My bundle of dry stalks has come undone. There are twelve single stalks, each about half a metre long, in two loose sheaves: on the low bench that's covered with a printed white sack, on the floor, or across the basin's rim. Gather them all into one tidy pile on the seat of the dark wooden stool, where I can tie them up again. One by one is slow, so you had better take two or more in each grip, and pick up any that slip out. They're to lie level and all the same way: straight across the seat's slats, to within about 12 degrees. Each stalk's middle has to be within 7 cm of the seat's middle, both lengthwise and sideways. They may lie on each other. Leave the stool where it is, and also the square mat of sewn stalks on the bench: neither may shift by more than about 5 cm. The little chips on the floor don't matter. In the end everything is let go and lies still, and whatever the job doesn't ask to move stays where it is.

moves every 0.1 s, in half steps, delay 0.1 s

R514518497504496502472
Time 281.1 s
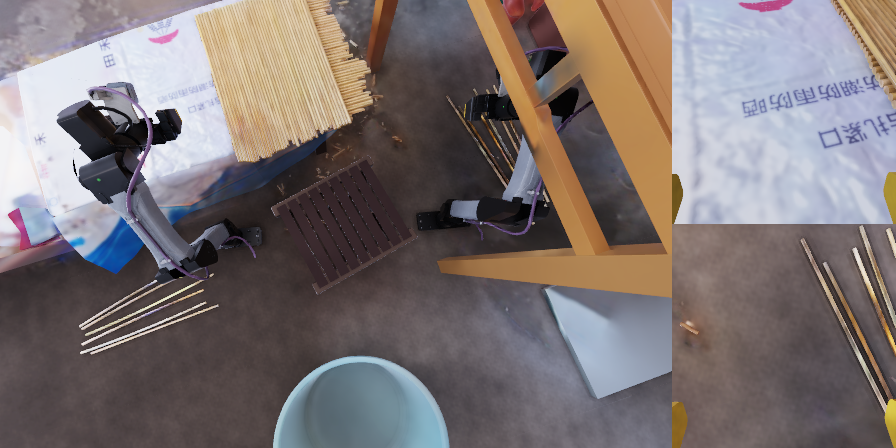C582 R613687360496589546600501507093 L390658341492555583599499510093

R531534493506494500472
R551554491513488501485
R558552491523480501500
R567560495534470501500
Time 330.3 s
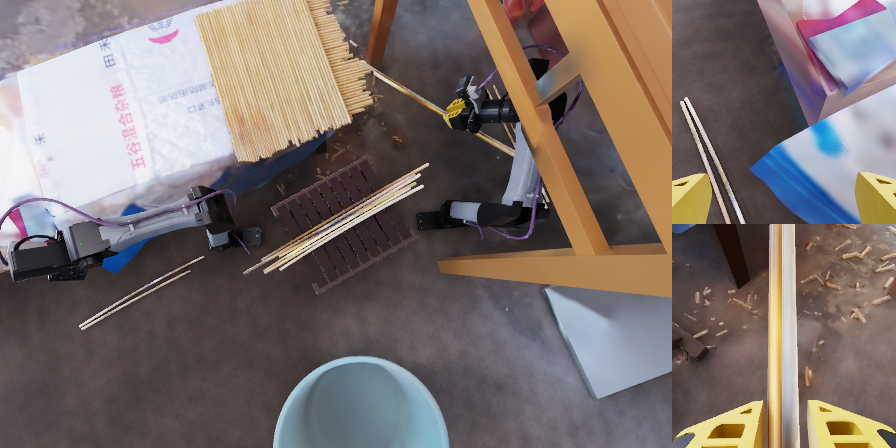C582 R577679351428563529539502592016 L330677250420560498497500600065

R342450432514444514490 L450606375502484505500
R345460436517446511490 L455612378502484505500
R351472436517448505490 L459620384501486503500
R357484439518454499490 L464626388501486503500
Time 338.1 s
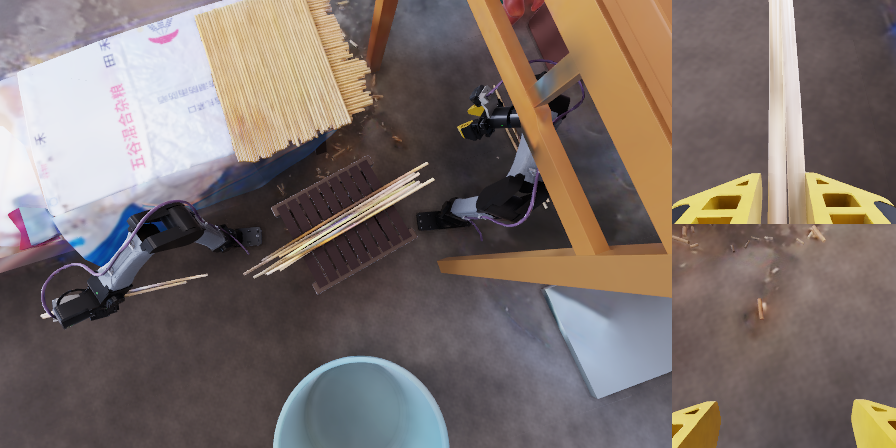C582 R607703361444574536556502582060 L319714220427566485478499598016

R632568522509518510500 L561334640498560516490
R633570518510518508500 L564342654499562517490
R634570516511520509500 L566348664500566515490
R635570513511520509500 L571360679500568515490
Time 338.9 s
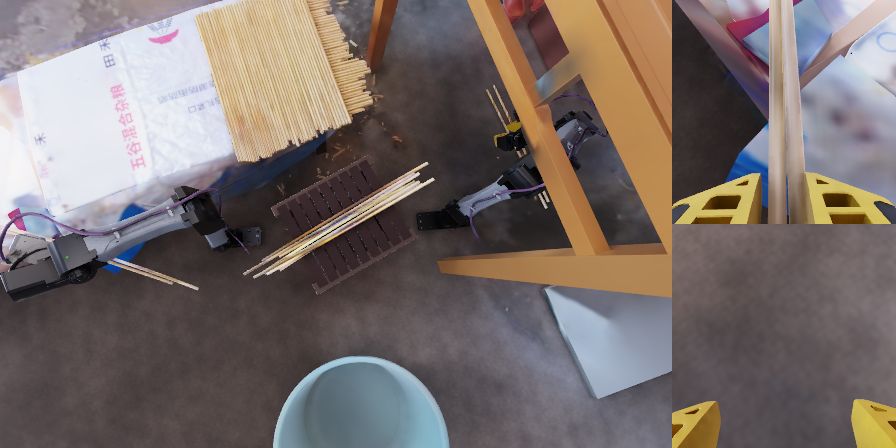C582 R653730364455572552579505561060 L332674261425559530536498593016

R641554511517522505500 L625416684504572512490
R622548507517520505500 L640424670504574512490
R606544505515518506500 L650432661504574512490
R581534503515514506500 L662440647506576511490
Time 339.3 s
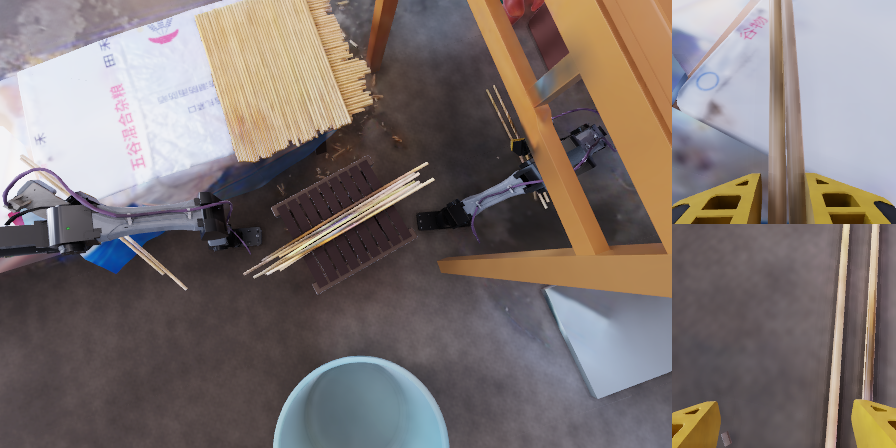C582 R675741364463571561587502550060 L347663290442558557569498573016

R568526504514512508500 L671446636508578512490
R542514504511508509500 L674448613511576511490
R523504503509506510500 L674450598513572510490
R506498502509504510500 L669450578516568509490
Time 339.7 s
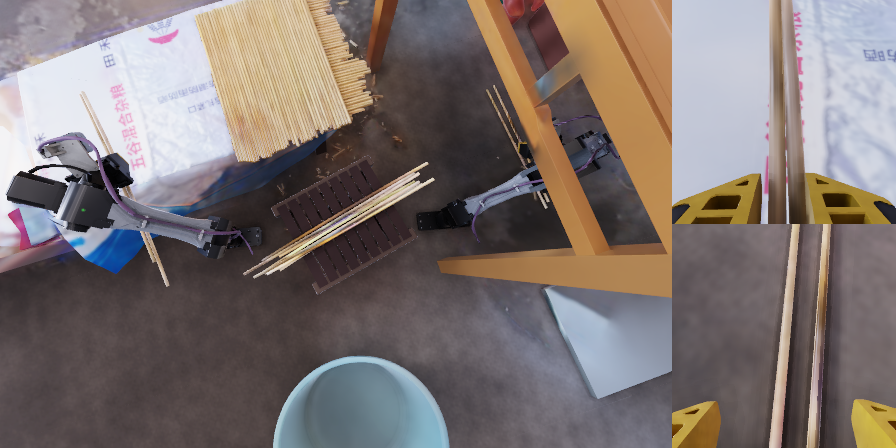C582 R685745364468570564589499546060 L371658314474556579595498532016

R502496501508502512500 L660448568520566510490
R502496501508502512500 L649440559528562511490
R500496500507502514500 L645436558533560509490
R497498497505502513500 L650438551535558504490
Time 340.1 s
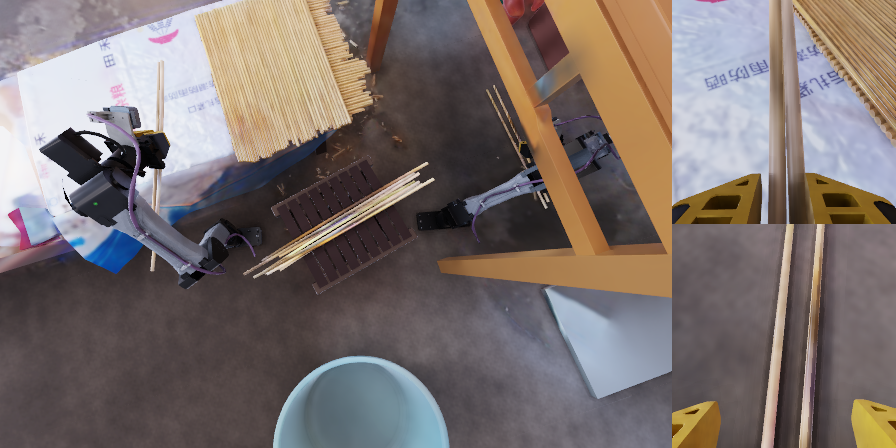C582 R686745365468568566589498545060 L400655328514554583599497485016

R493500495502502512500 L653442548535556499490
R489500495499500508500 L655446538535552495490
R490500498 L657448535534548492490
R494502500 L659456525530542491490
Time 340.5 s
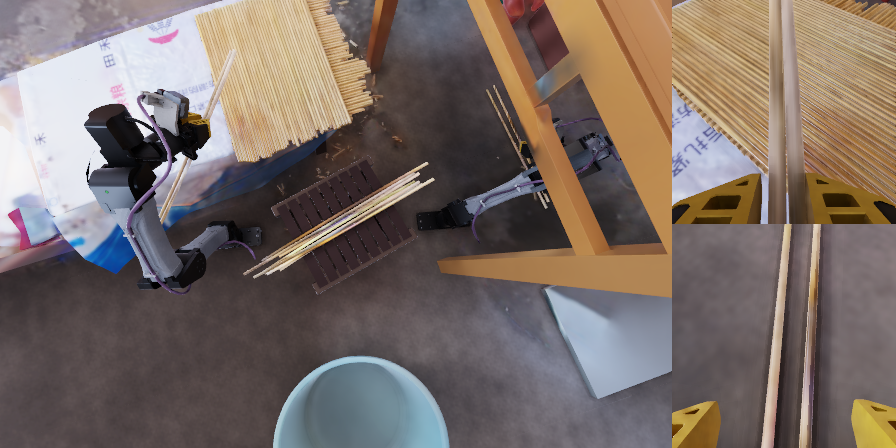C582 R686745365466566568590501544060 L430652333548547574584499446016

R498502499 L662460517529538488490
L662472502524532488490
L659480492520528489490
L652482472519522491490
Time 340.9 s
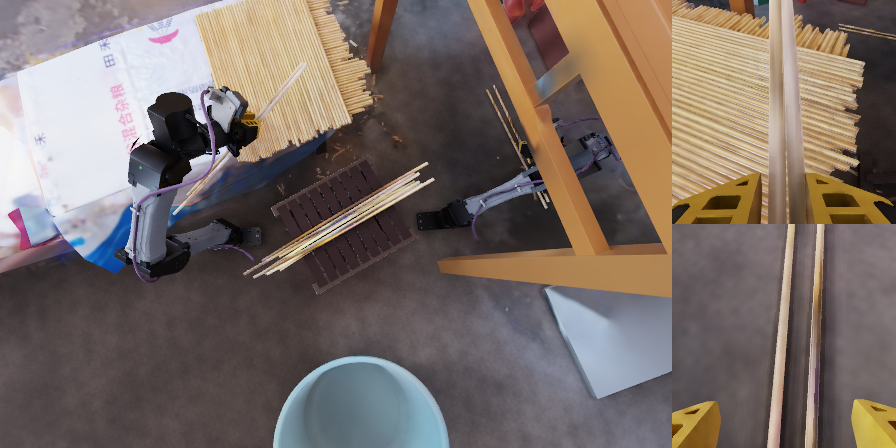C582 R686745365465565567590502544060 L461655333568546557564499423016

L647486463516516492490
L636498454511508494490
L626506451508502497490
L601504455505496498490
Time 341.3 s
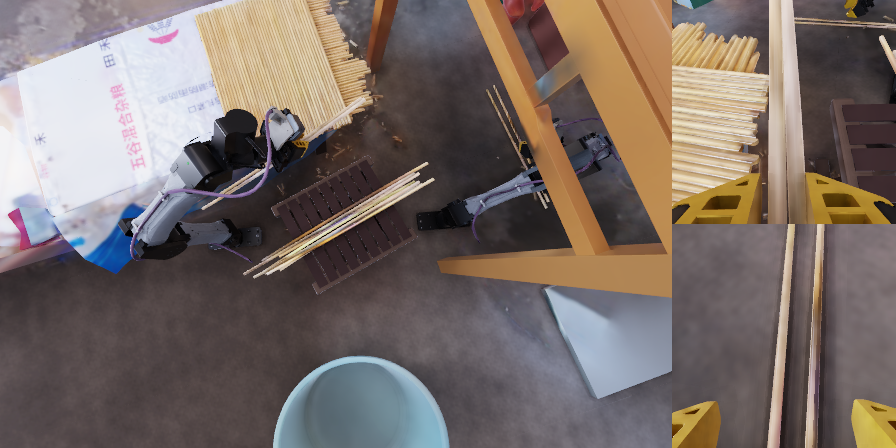C582 R686745365465565567590502544060 L488661322576550542548502412016

L582496458504492495490
L558478470504488491490
L543464475505486489490
L518452492506486485490
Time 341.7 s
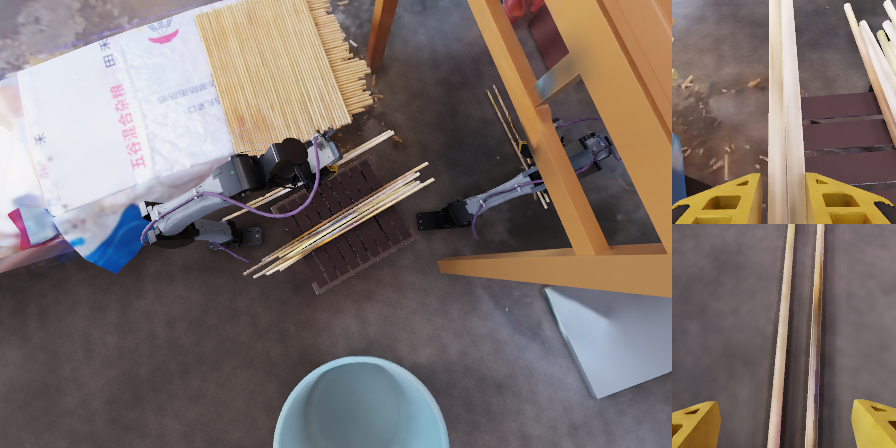C582 R686745365465565567590502544060 L504670312572558538544504410016

L500452504506488485490
L488454514504488484490
L488452512504490484490
L489452511506492485490
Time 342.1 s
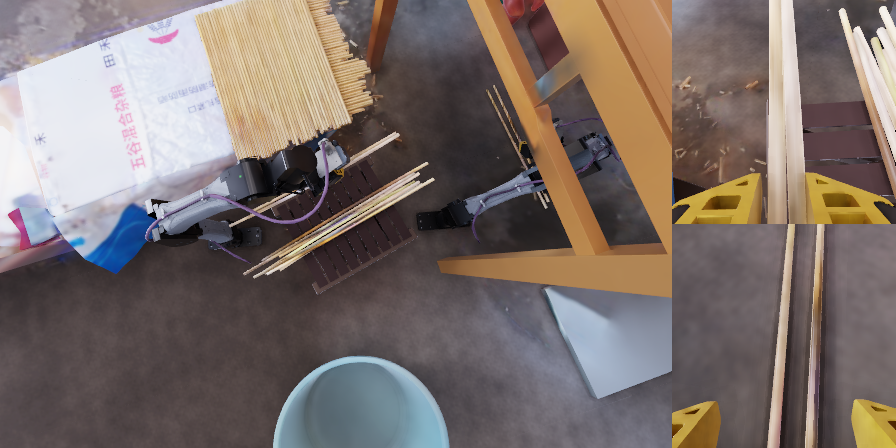C582 R686745365465565567590502544060 L507670311571558540546504411016

L489452511506492485490
L490458509505494487490
L491466505505496489490
L493472501505498489490
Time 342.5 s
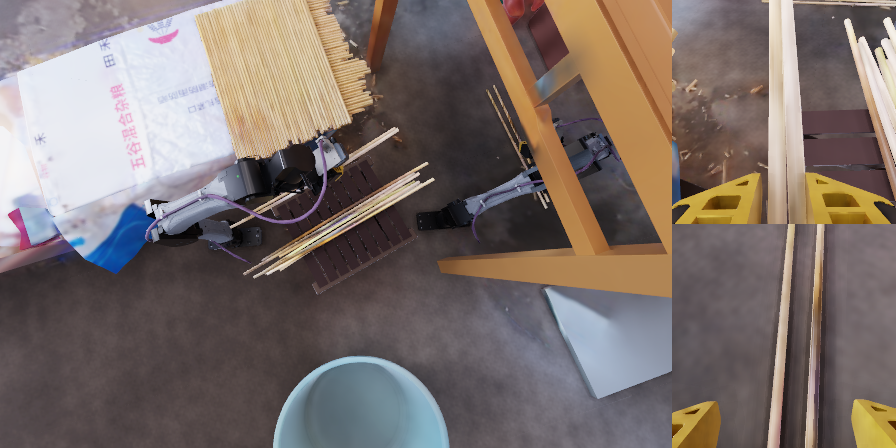C582 R686745365465565567590502544060 L506668312571556542548504413016

L494474500504500491490
L496476500502500490490
L498486499502500494490
L503496499
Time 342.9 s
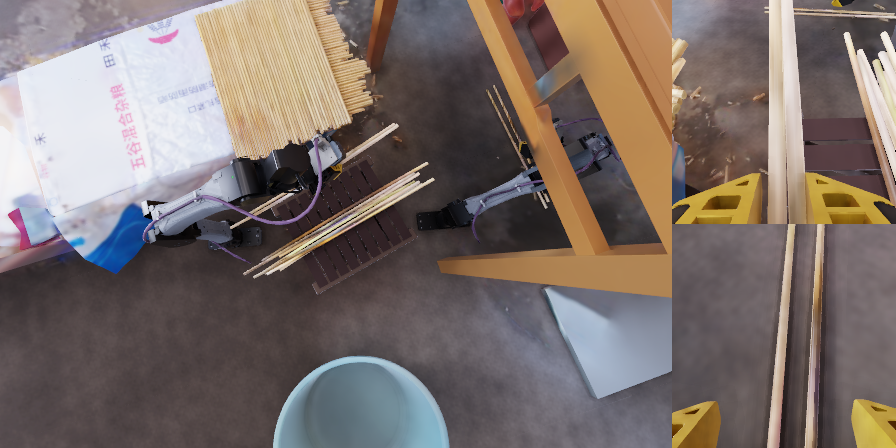C582 R686745365465566567590502544060 L505665312573553543549503413016

L503504499
L502506501
L502506501
L500508500
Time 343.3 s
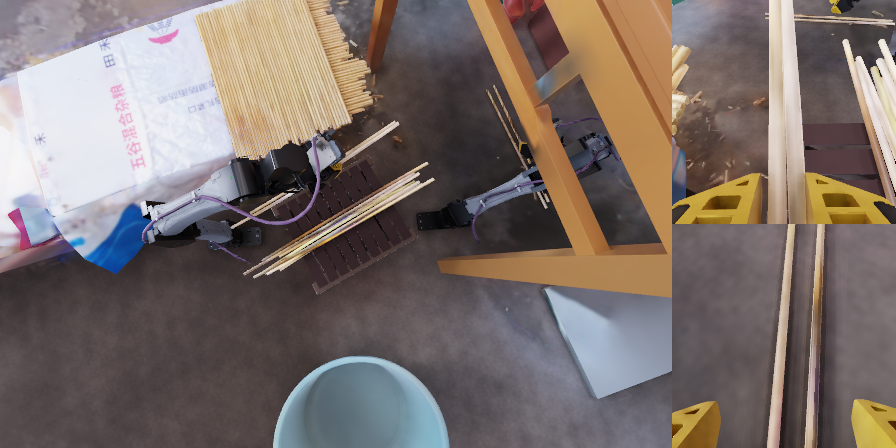C582 R686745364466566567590502544060 L506664312574551544549503413016

L500508500
L500506500
L500506500
L500508500
L500506500
L500506500
L500506500
L500506500
R499510508494506498500 L504520491494502508490
R498518516489510495500 L507534483487502516490
R498538521483514493500 L516558467481500525490
R493550527478518491500 L527578451475502533490
R496550524480516492500 L545588428478500532490
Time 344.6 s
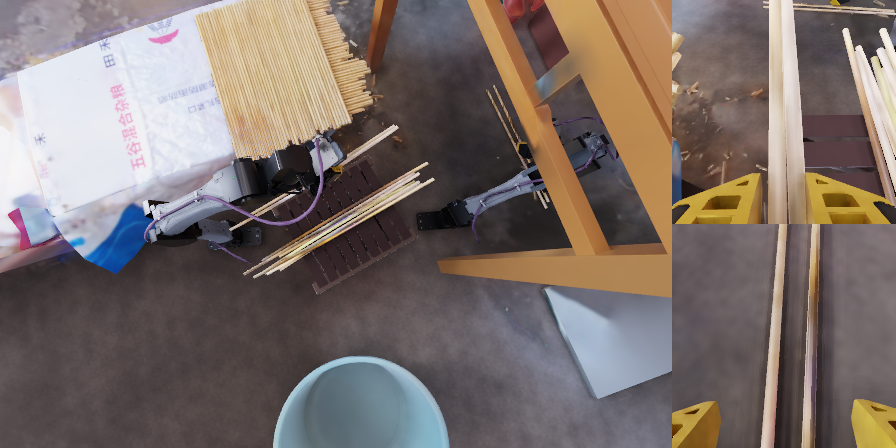C582 R686750366469570564591503542060 L507667310571556541549502413016

R503546519485516489500 L554586416482498527490
R511534511492512492500 L559568414488494519490
R507532505495510496500 L560548423494492510490
R502524505497508497500 L548542446496488505490
